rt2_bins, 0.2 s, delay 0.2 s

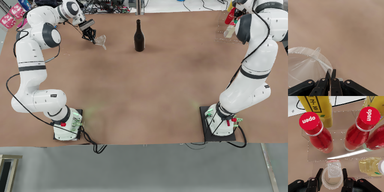R 676 -736 217, 33 -8 -94, -23 -97 0, 42. L 620 388 59, -48 -36 -80, -69 72 9, 5. Camera -304 -4 1158, 37 -1 -93, -3 -100 -1

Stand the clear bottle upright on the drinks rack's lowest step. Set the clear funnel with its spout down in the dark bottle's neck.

0 128 128 128 128 128 128 251 128 128 128 128 128 128 255
